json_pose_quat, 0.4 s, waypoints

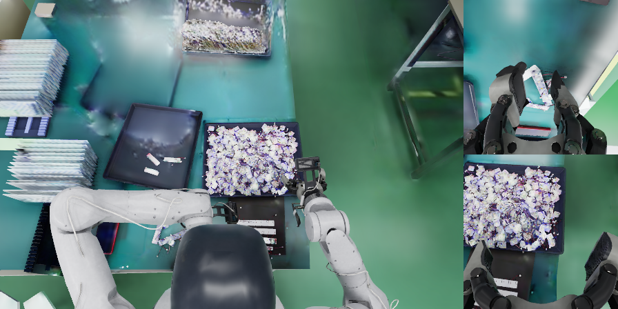R 461 -244 222, 82 12 -56, 14 -99 -2, 121. L 308 77 77, 0 0 -100, -99 -16 0, 28. Camera 79 -21 1220, 41 1 -91, 2 -100 0
{"right": {"position": [0.461, -0.244, 0.222], "rotation": [0.040, -0.882, -0.058, -0.465], "gripper": 0.121}, "left": {"position": [0.308, 0.077, 0.077], "rotation": [0.001, -0.762, 0.647, -0.002], "gripper": 0.028}}

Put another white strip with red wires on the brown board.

{"left": {"position": [0.264, 0.231, 0.047], "rotation": [0.000, -0.832, 0.555, -0.003]}}
